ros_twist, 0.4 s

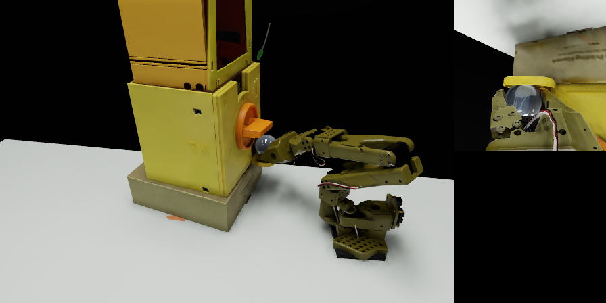R 145 -150 91, 59 -59 -55, 69 73 -5, 45. Camera 141 453 446, 13 -86 -50, -99 -12 -5

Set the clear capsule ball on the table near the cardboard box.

twist: {linear: {x: 0.002, y: 0.002, z: 0.001}, angular: {x: 0.00, y: -0.01, z: 0.00}}
gripper: {position: 0.030}
